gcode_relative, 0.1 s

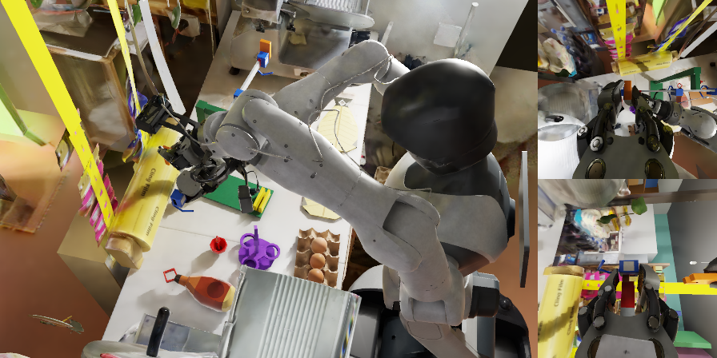R 570 176 370, 50 87 -2, 3 0 100, 34. L 578 172 515, 70 -10 -71, -13 -99 0, 12. Camera 239 700 1335, 14 -53 -84, -97 -26 1

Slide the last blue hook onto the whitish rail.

T1 G91 G1 X-0.3 Y-2.2 Z0.1 A0.0 B0.0 C0.0 S20.1
T2 G91 G1 X0.0 Y0.0 Z0.0 A0.0 B0.0 C0.0 S0.0
